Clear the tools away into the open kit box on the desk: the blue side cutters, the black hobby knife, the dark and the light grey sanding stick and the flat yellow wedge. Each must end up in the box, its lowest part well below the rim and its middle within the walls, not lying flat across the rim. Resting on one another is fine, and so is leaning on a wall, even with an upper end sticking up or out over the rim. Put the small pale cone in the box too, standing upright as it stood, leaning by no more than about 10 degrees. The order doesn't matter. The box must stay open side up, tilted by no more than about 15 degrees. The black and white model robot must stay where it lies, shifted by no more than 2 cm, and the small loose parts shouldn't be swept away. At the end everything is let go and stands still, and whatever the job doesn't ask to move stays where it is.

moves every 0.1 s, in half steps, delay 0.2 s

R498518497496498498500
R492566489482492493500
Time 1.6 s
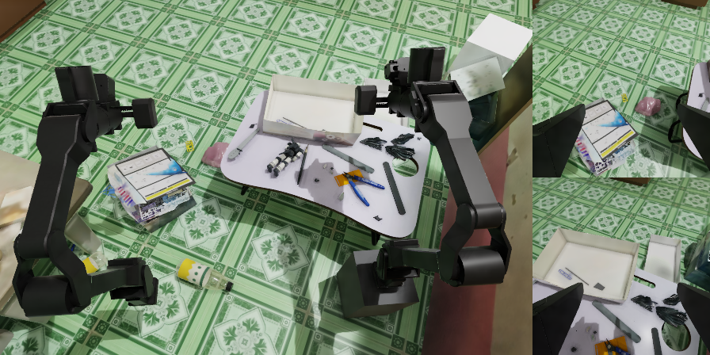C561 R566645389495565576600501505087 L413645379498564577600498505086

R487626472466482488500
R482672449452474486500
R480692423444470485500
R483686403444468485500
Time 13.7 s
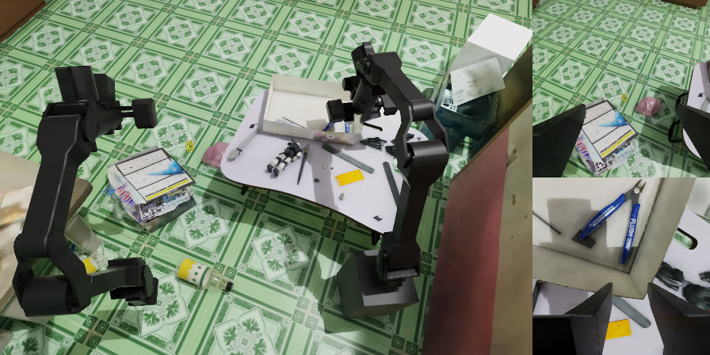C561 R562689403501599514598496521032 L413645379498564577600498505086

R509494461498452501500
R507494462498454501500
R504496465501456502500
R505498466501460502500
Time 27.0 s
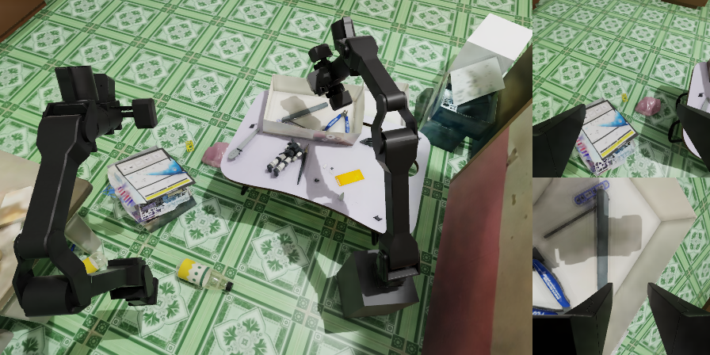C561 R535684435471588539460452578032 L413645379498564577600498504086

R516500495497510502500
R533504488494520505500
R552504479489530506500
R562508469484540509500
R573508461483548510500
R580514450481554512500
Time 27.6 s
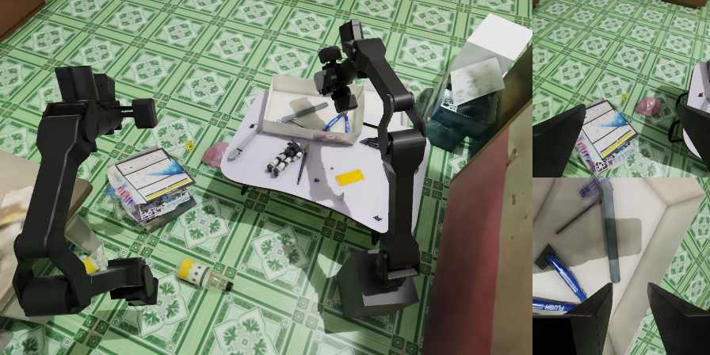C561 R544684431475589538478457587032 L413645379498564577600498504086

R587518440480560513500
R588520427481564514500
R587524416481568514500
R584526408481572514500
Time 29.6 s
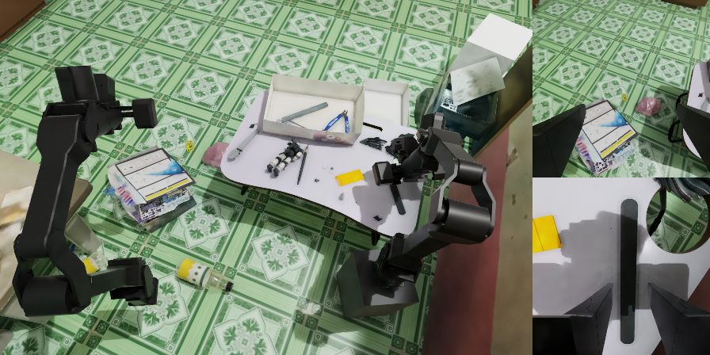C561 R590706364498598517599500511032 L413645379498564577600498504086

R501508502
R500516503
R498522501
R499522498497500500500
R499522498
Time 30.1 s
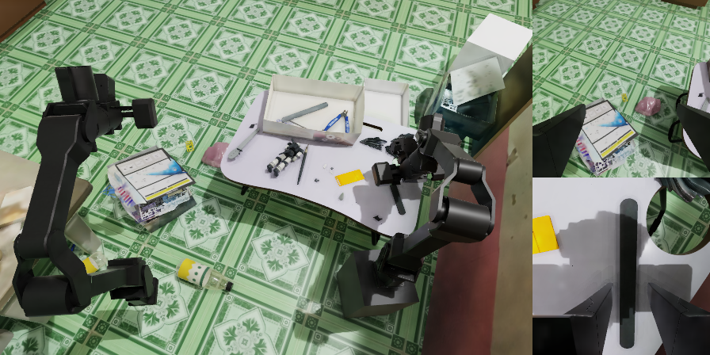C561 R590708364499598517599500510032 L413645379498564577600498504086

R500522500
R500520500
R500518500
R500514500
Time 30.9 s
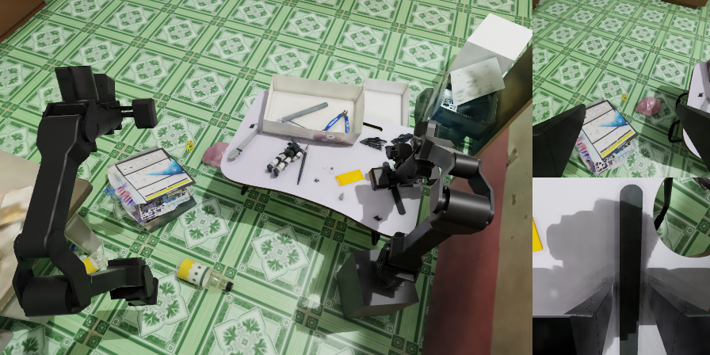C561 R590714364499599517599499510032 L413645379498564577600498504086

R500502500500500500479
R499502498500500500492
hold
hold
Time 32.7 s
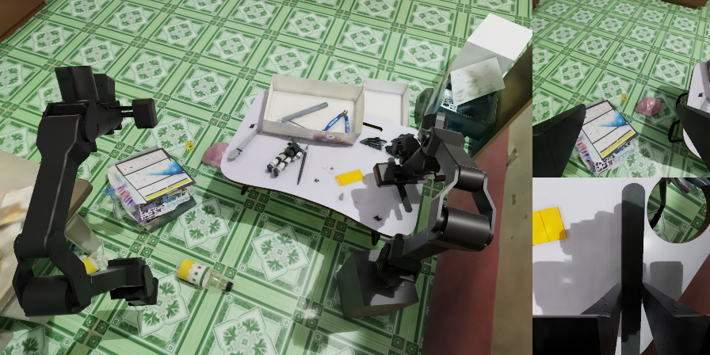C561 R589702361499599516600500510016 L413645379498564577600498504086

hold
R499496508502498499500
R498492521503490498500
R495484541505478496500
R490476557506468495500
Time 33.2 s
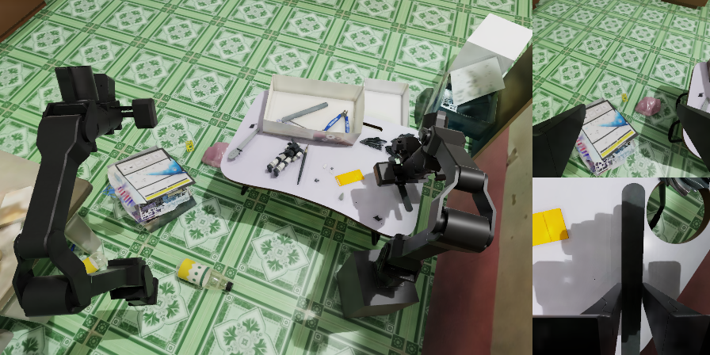C561 R589701363499599517599499514016 L413645379498564577600498504086

R486468575511460494500
R480468587512450493500
R472466600514442492500
R462464610514436489500
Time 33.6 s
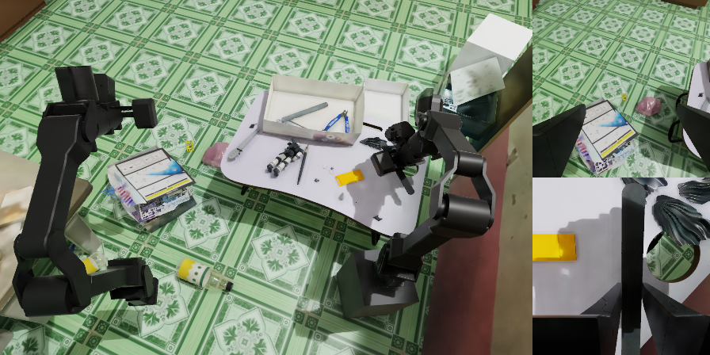C561 R586697376497598522592494538016 L413645379498564577600498504086

R451464616516434488500
R443466617519430488500
R431468616520428487500
R423474612522428486500
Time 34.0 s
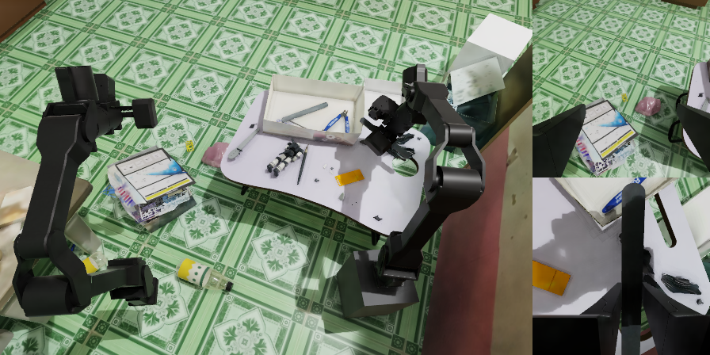C561 R575690402491595530559481578016 L413645379498564577600498504086

R417478606521430484500
R410482597522430486500
R408484588524432485500
R406488575522436486500
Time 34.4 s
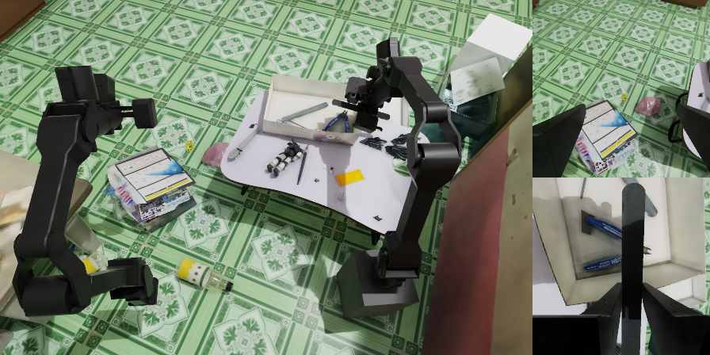C561 R558686422482591537514465593016 L413645379498564577600498504086

R410492564522442486500
R418494554519450488500
R427496542517456490500
R440496530514464492500
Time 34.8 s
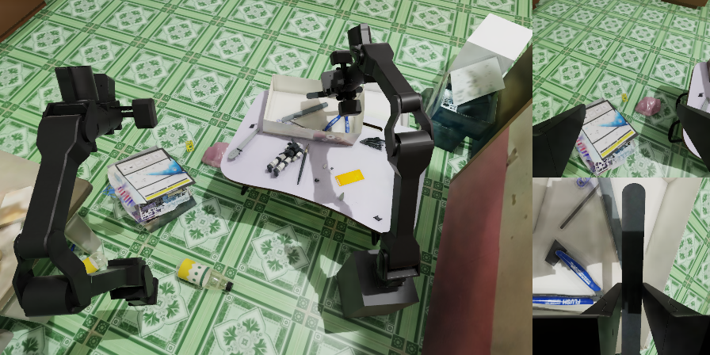C561 R543686433475588540478454586016 L413645379498564577600498504086

R457498519511474494500
R474500512508486497500
R489498506504496499500
R497498502
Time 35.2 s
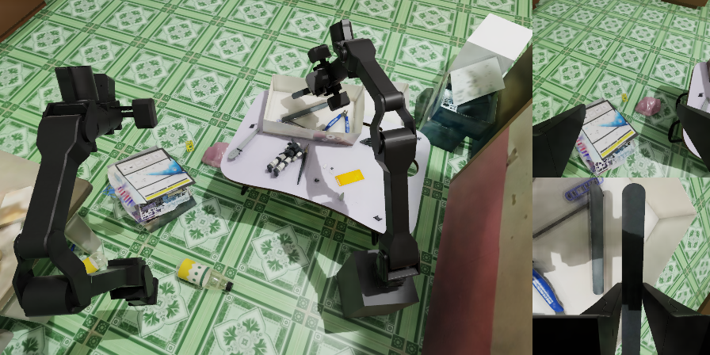C561 R533686438471586541460450577016 L413645379498564577600498504086

hold
hold
R501494502
hold
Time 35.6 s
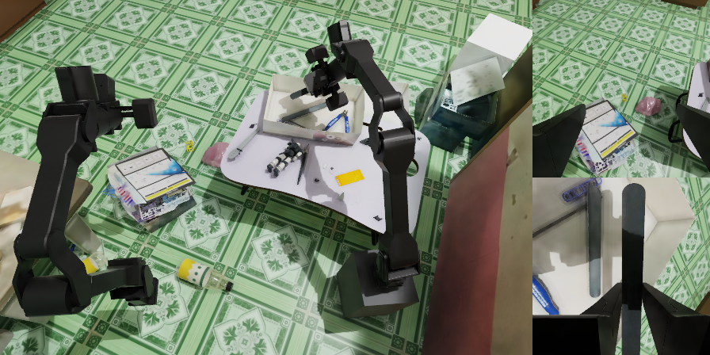C561 R533686438471586542460449576016 L413645379498564577600498504086

R501544504494500499500
R498630507484500495500
R498662501478500494500
R502598499486500495500
R503520500
R500492503
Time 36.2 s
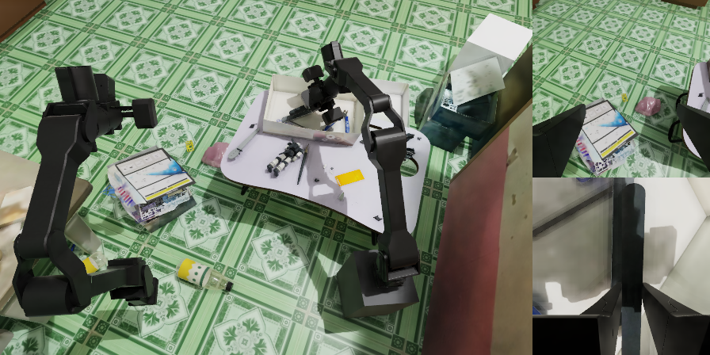C561 R533710438474591532459459582016 L413645379498564577600498504086

hold
hold
hold
R500502500500500500515
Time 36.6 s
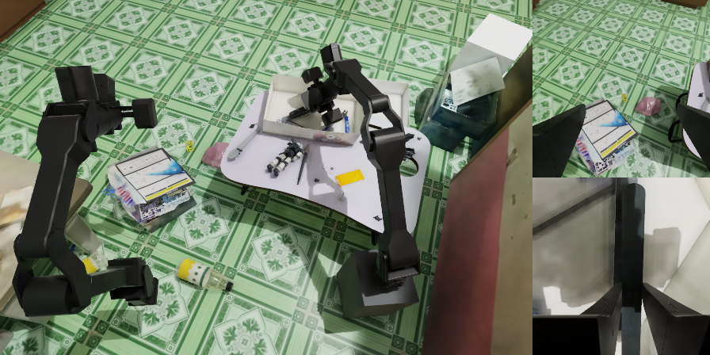C561 R533708438473590533459458581016 L413645379498564577600498504086

R500500500500500500515
R500496500500500500509
R500490500
R500484500
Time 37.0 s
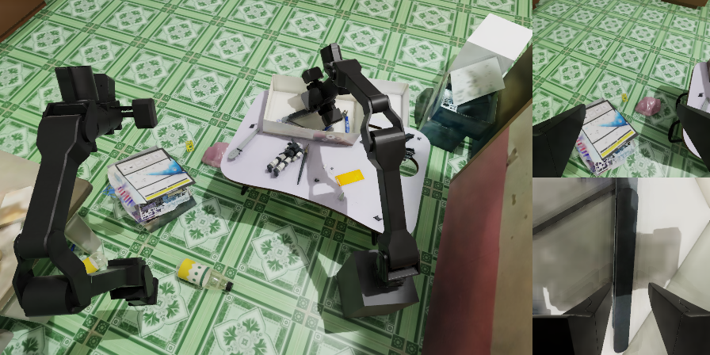C561 R533708438473591533459458581030 L413645379498564577600498504086

R502478499
R502474499
R499476496
R499476496
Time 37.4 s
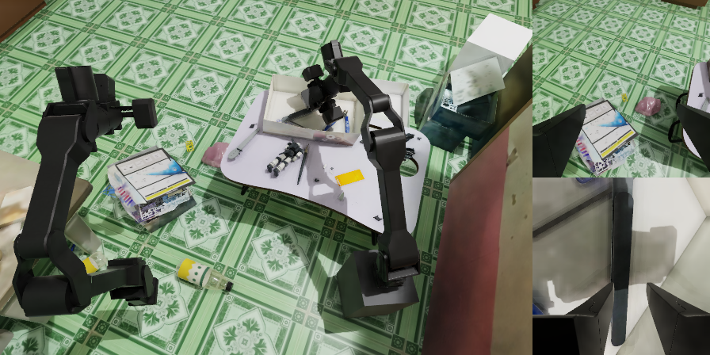C561 R533705438473591533459458581030 L413645379498564577600498504086

R501478494
R501476494
R501476494
R500486497
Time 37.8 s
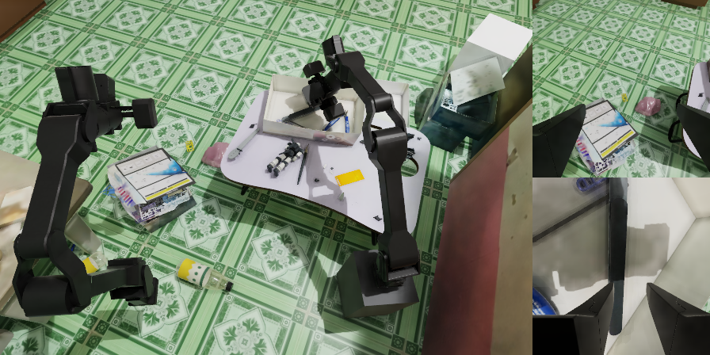C561 R534700437473591533459458581030 L413645379498564577600498504086

R500494500
hold
hold
R499498498
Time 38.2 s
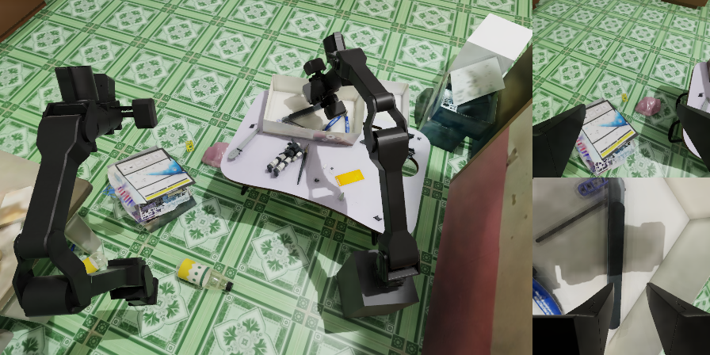C561 R534699437473590533459458581030 L413645379498564577600498504086

R498498497498502501500
R495496494497506502500
R493494490495512504500
R490492487495514504500
R489492486494518505500
R488492481491520504500
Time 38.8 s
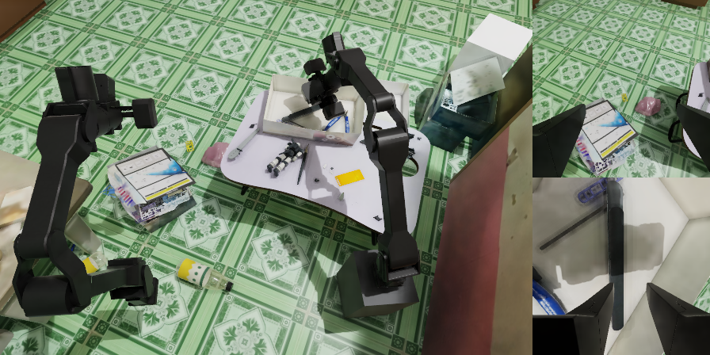C561 R532698435474591532467460585030 L413645379498564577600498504086

R486488478489524506500
R487488475489528506500
R484486475490530507500
R483486470489532506500
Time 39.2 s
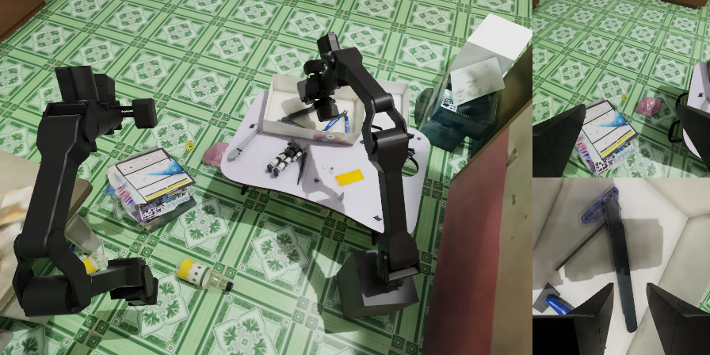C561 R529695430476592531484465592030 L413645379498564577600498504086

R483488468488534507500
R484486465488536507500
R483486463488538507500
R484484462488540507500
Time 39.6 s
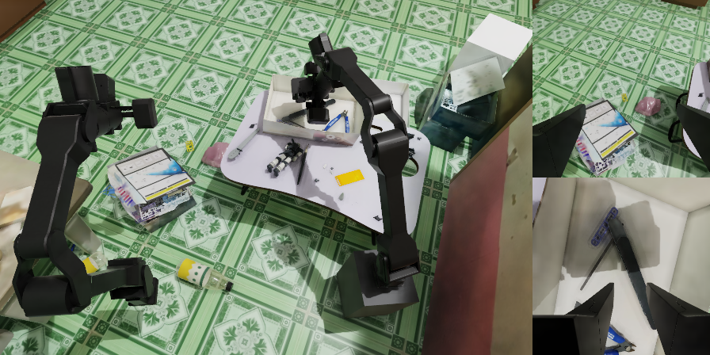C561 R526693425479594529504472596030 L413645379498564577600498504086

R483486460488542507500
R486484458488544507500
R488484457489544506500
R487484455490544507500
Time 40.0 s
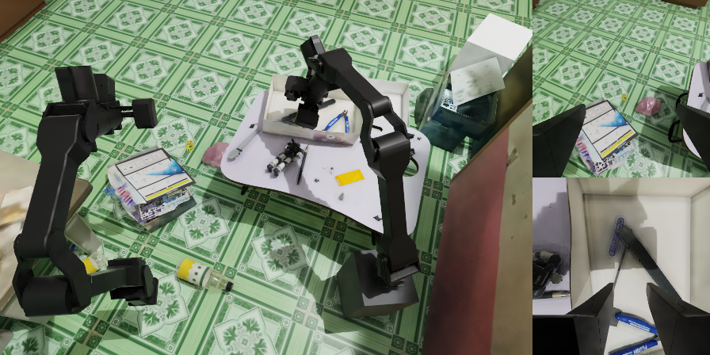C561 R523690417484595526533480592030 L413645379498564577600498504086

R488484457490546507500
R489484456489548506500
R491484454491548504500
R493484453494546505500
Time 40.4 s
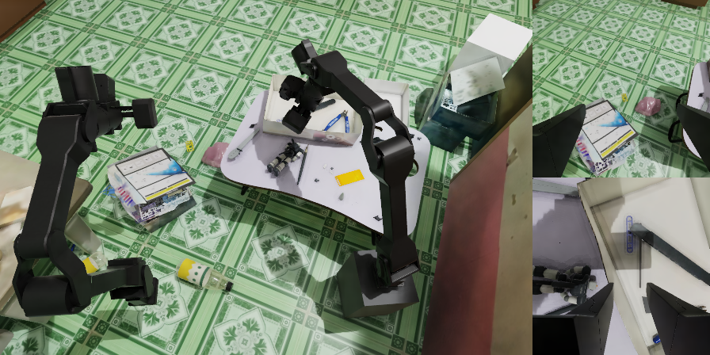C561 R521687408488596524561488578030 L413645379498564577600498504086

R494486455494546505500
R497486455494546505500
R498486457496546505500
R499486458498544504500
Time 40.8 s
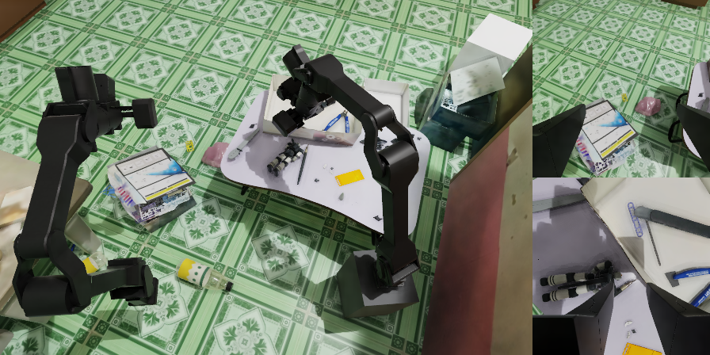C561 R519683398494597523585492552030 L413645379498564577600498504086

R499488458498544504500
R500488460498542504500
R501488462498540504500
R503490463498538504500
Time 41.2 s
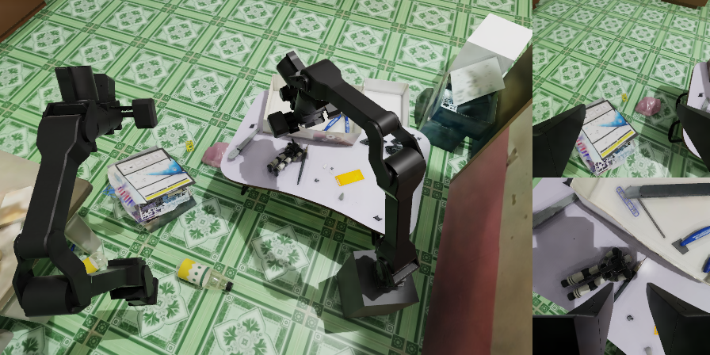C561 R519681391499597524596495527030 L413645379498564577600498504086

R504492465500538503500
R503492468501536504500
R503492470501532504500
R504492472501528504500
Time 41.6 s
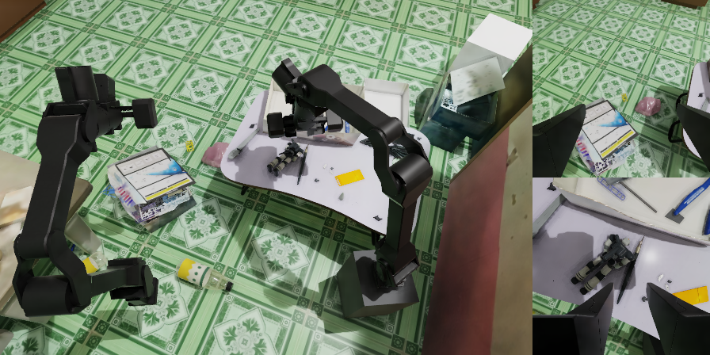C561 R520679384503597524600497502030 L413645379498564577600498504086

R505492476501526502500
R504494479501524502500
R504496482501520502500
R505498484501516502500
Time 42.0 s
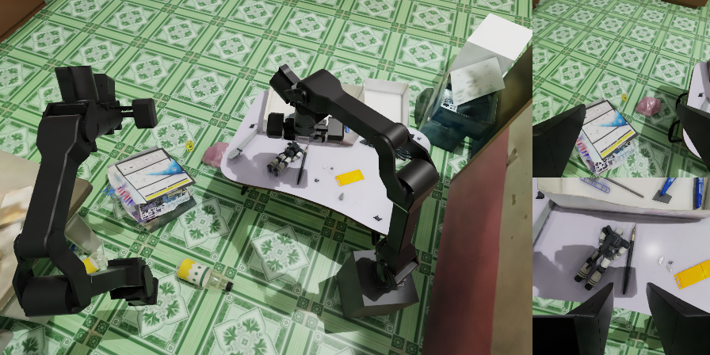C561 R520677378506597524598499482030 L413645379498564577600498504086

R503496488501514502500
R503496490501510502500
R504498495500506500500
hold
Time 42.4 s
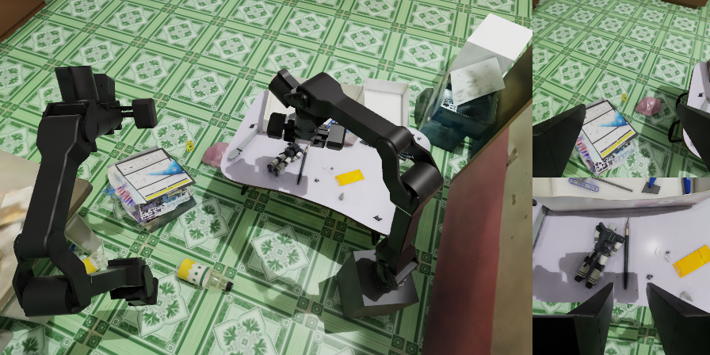C561 R521677376507597524597500474030 L413645379498564577600498504086

hold
hold
hold
hold
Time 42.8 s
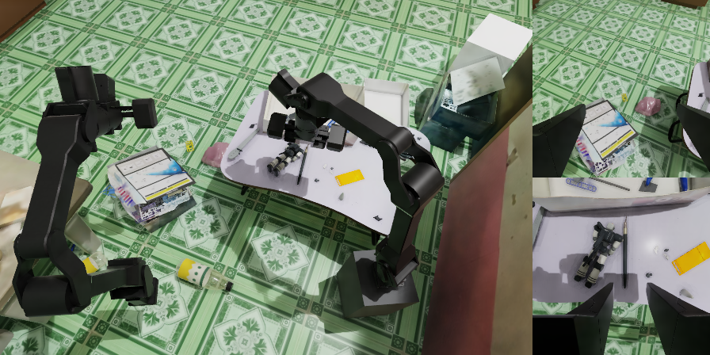C561 R521677376507597524596500474030 L413645379498564577600498504086

R497514502
R493546508
R493586510
R495614506
R502618499
R505602494
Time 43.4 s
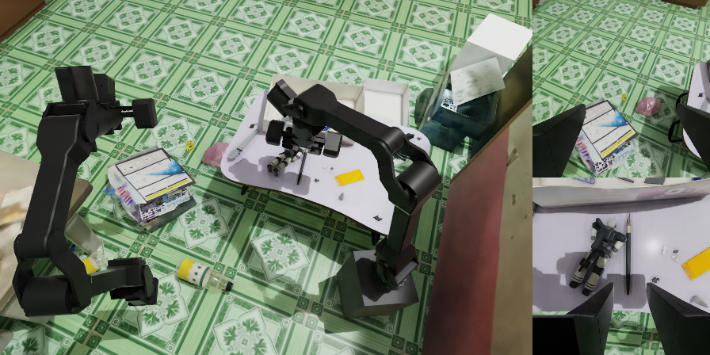C561 R520691377507597524596499473030 L413645379498564577600498504086

R507566492
R504528495
R500508497
hold
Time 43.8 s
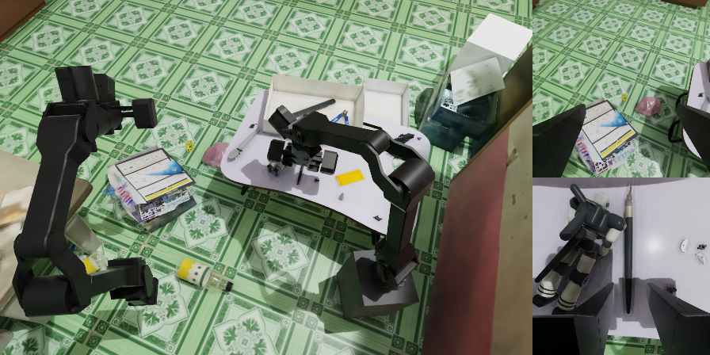C561 R521705376507597524596499473030 L413645379498564577600498504086

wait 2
R500508497
R499516496
R498520497
R499520496
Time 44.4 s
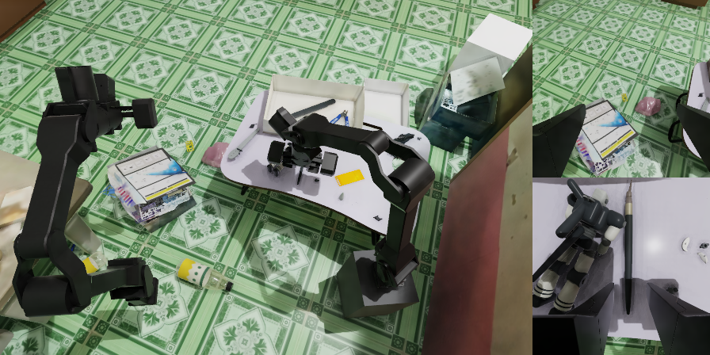C561 R521707375507597524596499474030 L413645379498564577600498504086

R499520496
R499520498
R498520501
R500518500
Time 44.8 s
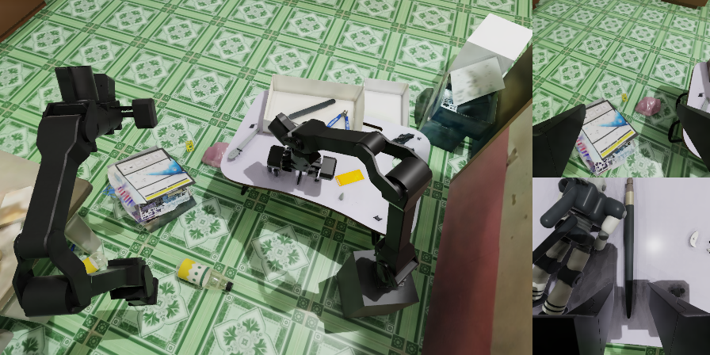C561 R521711375507597524596499474030 L413645379498564577600498504086

R500514500
R501510502
R500506500
R500504500
